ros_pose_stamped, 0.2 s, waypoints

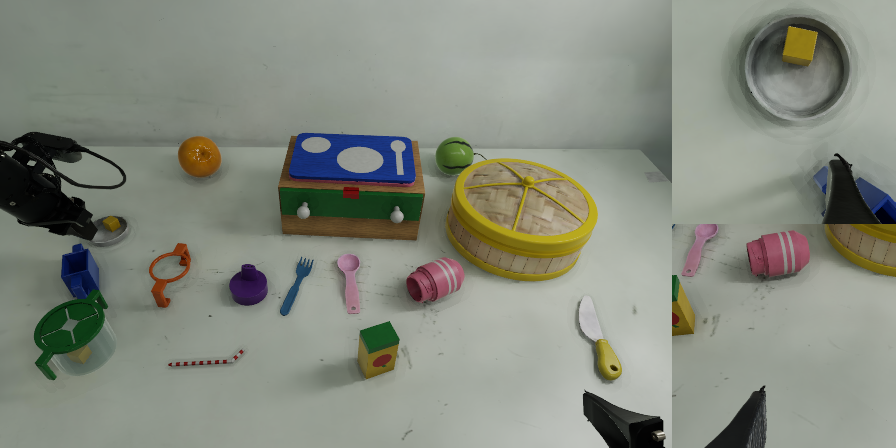R 185 -251 169, 80 20 -57, 23 -97 -1, 100. L 489 391 78, 37 -16 -92, -35 -94 2, 33. Camera 12 19 520, 74 -1 -67, -1 -100 1
right_pose: {position: {x: 0.1847, y: -0.2507, z: 0.1690}, orientation: {x: -0.880, y: -0.102, z: -0.459, w: 0.060}}
right_gripper: {position: 0.0996}
left_pose: {position: {x: 0.4889, y: 0.3910, z: 0.0779}, orientation: {x: 0.963, y: -0.174, z: 0.201, w: 0.046}}
left_gripper: {position: 0.0331}

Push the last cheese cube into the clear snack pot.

right_pose: {position: {x: 0.1845, y: -0.2507, z: 0.1689}, orientation: {x: -0.880, y: -0.102, z: -0.459, w: 0.060}}
left_pose: {position: {x: 0.5307, y: 0.4056, z: 0.0854}, orientation: {x: 0.943, y: -0.188, z: 0.267, w: 0.054}}
left_gripper: {position: 0.0341}
